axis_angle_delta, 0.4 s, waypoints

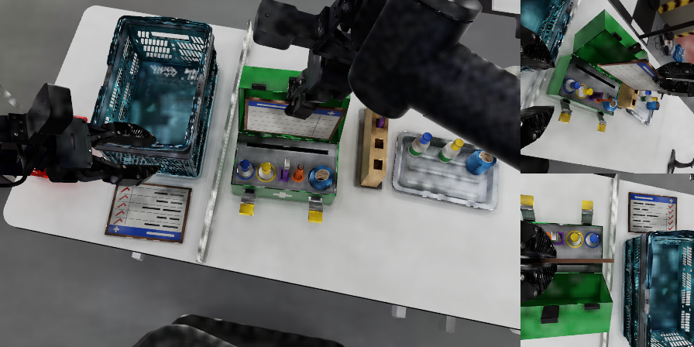R 498 -3 276, 0 32 -95, 100 4 1, 5. L 380 223 259, 30 -70 -64, -92 -39 0, 45. Camera 149 3 913, 33 5 -94, 15 -99 0

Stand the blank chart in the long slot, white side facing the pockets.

right position: 1.1 -0.4 -7.2; rotation: -0.98 0.13 -0.16 3.7; gripper: 0.0
left position: 0.0 0.0 0.1; rotation: 0.62 -0.10 -0.78 0.1; gripper: 4.5
